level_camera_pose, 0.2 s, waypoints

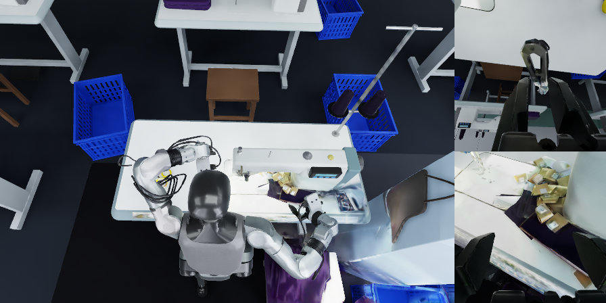R 321 1036 318, -39 59 71, 90 7 44, 82. L -86 913 491, -8 88 47, -99 0 -16, 19. Camera 1148, 2 88 47, 100 -2 0
R580759330461559571590507544082 L478728373492588547401500484019

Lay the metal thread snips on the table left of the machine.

L478739373492587548401499485000
